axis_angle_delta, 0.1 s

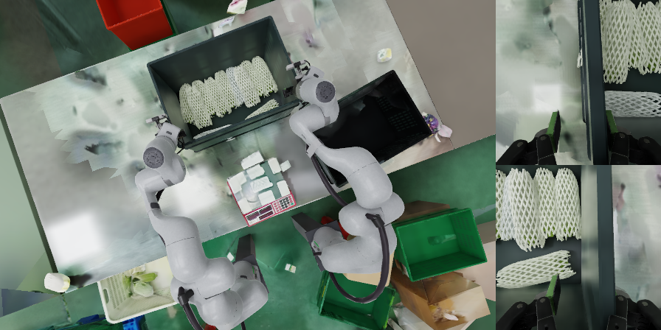R 813 -325 293, 44 -1 -90, 1 -100 1, 55. L 813 270 296, 42 -5 -91, -2 -100 5, 55. Camera 493 22 1355, 6 -2 -100, -37 -93 -1

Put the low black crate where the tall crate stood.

right position: -0.6 0.1 3.2; rotation: 0.45 -0.82 -0.34 1.1; gripper: 5.5
left position: -0.7 0.0 2.0; rotation: 0.64 -0.71 0.29 1.4
